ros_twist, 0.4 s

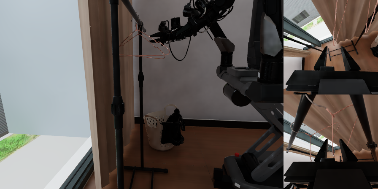R 526 -40 443, 93 34 -14, 16 -71 -68, 35. L 356 176 439, 85 7 -52, -14 -92 -37, 41. Camera 360 1087 361, 20 -95 -24, -98 -20 -1

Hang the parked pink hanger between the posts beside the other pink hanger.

right_twist: {linear: {x: -0.051, y: -0.020, z: 0.009}, angular: {x: 0.00, y: -0.01, z: 0.00}}
right_gripper: {position: 0.040}
left_twist: {linear: {x: 0.000, y: 0.000, z: 0.000}, angular: {x: 0.00, y: 0.00, z: 0.00}}
left_gripper: {position: 0.042}
